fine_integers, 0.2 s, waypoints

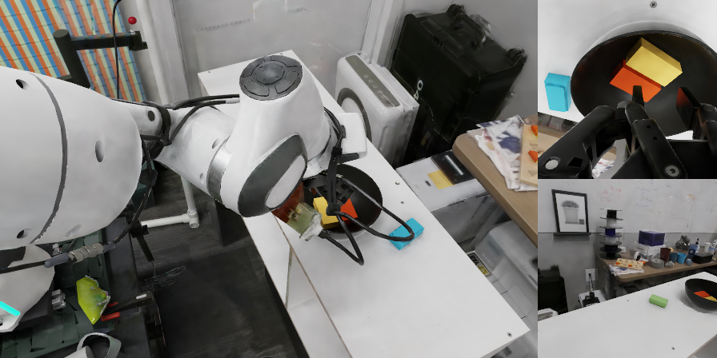R 572 -55 400, 35 15 -93, -46 89 -3, 37. Camera 339 -445 974, 20 61 -77, 95 -31 0
57202,-5512,39982,-6627,26792,848,3723

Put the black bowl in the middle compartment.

56603,-6628,40291,-3165,26973,11,3759
